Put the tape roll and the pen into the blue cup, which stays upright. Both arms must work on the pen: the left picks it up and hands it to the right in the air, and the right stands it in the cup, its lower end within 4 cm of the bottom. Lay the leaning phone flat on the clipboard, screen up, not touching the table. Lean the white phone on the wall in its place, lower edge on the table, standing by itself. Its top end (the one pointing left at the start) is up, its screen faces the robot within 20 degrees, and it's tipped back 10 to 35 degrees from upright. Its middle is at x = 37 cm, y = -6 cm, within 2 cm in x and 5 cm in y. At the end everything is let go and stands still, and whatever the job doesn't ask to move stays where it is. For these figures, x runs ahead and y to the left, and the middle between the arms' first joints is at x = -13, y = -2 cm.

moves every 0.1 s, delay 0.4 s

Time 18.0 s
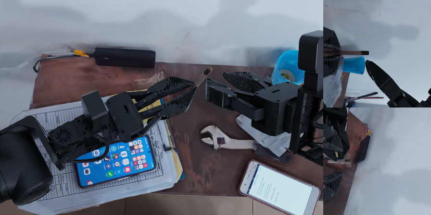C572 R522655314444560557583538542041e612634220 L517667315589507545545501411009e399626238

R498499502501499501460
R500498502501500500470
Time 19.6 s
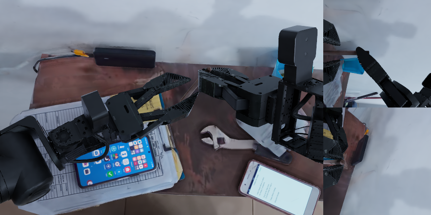C572 R518659318442559556582539542009e608636223 L517667315589507545545501411029e399626237

R525475509504501494492 L483494492500500500509
R530472510504501494492 L481493490
R536466512505500493492 L477491487
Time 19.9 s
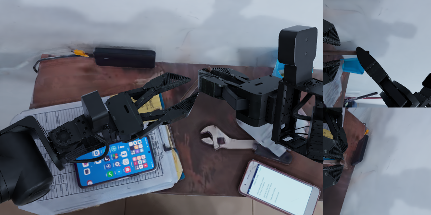C572 R518659317443560556582539543009e608636224 L517667315589507545545501411030e399626237

R540463512506500491492 L474490485
R544464515506501490492 L472490485
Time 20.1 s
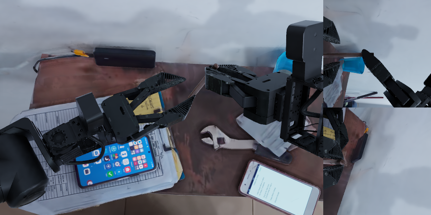C572 R523654318445561557584534543009e611633225 L513665313589507545545501411039e396624236

R545469515506501491492 L472490485
R548478516506501491492e517477498 L473490485
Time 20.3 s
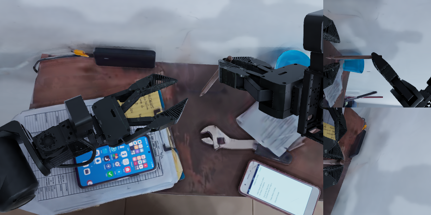C572 R528650319447562558584531544009e614629227 L510664311589507545545501411040e394621234

R548485514505501491492 L473490485
R544495512504501492492 L476492486
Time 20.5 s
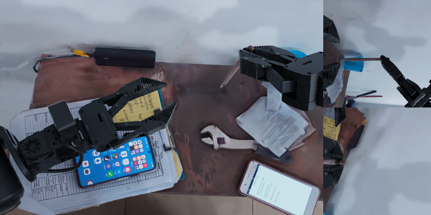C572 R538641321452564561586522545009e619622229 L503661308589507545545501411040e389616231

R540502511504501493492 L479494487
R529509506502500495492e513487484 L483495489
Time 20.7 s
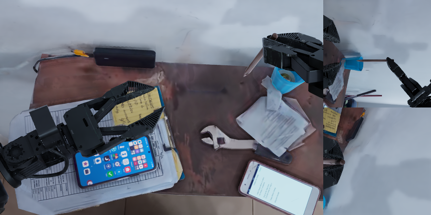C572 R546637324456564563587516546009e622618229 L499659306589507545545501411040e387613229

R521511502501500496492e512488485 L486496491
R512510500500500497492 L492498494
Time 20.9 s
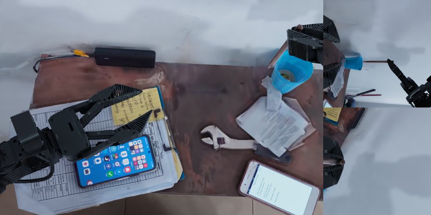C572 R557634327461564566589507546009e626615227 L492656303589506545545501411040e383607227

R503506498 L497500497
R499502499
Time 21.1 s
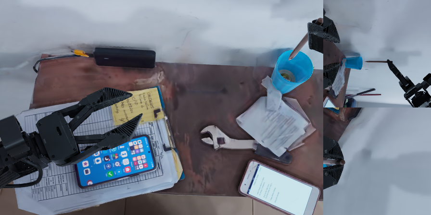C572 R564635329463564568589503546009e628612224 L489655301589507545545501411040e382604225

hold
hold
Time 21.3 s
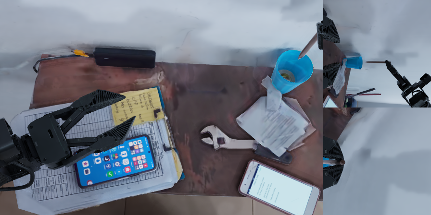C572 R566636329465564568589500546009e629611223 L487654300589507545545501411040e381603224

hold
hold
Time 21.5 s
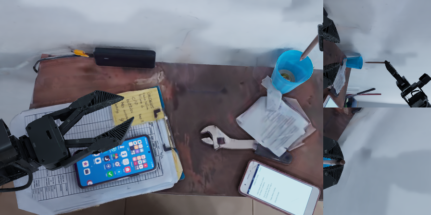C572 R567637329465565568589500546009e630610222 L487654300589507545545501411040e381602224

hold
R499509500499500499492
R498516501
R496525502497500499492
R496532501495500498492
R495534502495500498492
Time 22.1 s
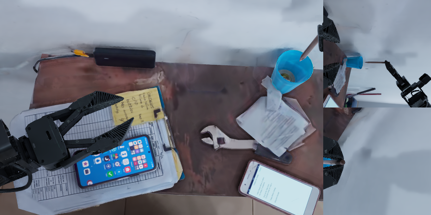C572 R567638329465565568589500546009e629611222 L487655299589507545545501411040e381602224

R495532503496500499492
R495528502496500499492
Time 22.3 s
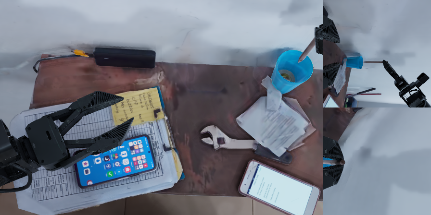C572 R566643329466566567589499546009e628612223 L487655299589507545545501411040e381602224

R497525501497500499492
R498520501
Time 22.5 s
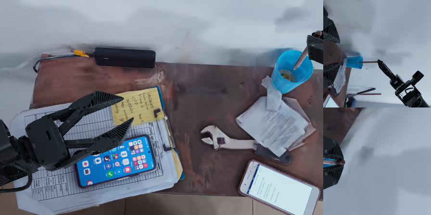C572 R566648330467569565589499545009e627614223 L487655299589507545545501411040e381602224

R499518500
R499515498
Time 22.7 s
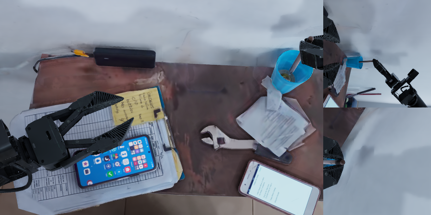C572 R565656330468572562589500545009e626616225 L487655299589507545545501411040e381602224

R499512498
R499507499
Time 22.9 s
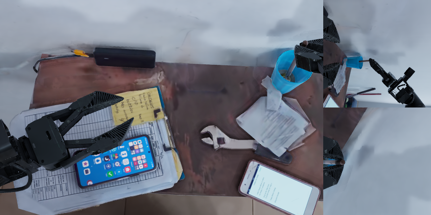C572 R565660331469572562589500545009e625617225 L487655299589507545545501411040e381602224

R500504499
hold
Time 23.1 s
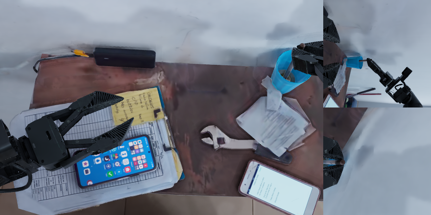C572 R565662331469572562589500545009e625617224 L487655299589507545545501411040e381602224

hold
hold
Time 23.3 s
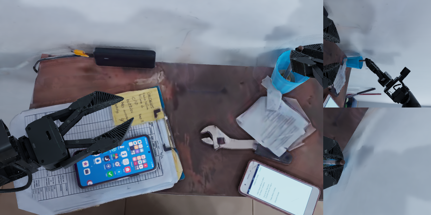C572 R565664330469572561589500546009e625618223 L487655299589507545545501411040e381602224

hold
R500500500500500500518
